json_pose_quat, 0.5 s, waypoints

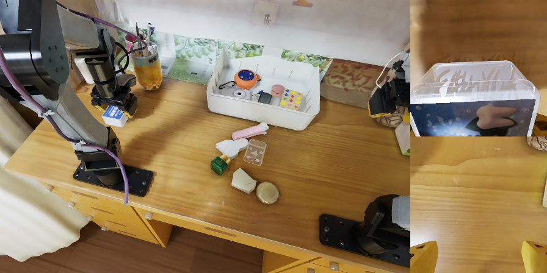R 256 -320 151, 21 2 -98, 8 -100 0, 65. L 190 382 26, -2 0 -100, 1 -100 0, 58. Camera -198 20 560, 56 13 -82, 25 -97 1
{"right": {"position": [0.256, -0.320, 0.151], "rotation": [0.006, -0.994, -0.041, -0.106], "gripper": 0.065}, "left": {"position": [0.190, 0.382, 0.026], "rotation": [0.000, 1.000, 0.003, -0.009], "gripper": 0.058}}

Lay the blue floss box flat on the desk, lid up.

{"right": {"rotation": [0.006, -0.994, -0.041, -0.105]}, "left": {"position": [0.195, 0.385, 0.013], "rotation": [0.001, 1.000, -0.003, -0.003], "gripper": 0.018}}
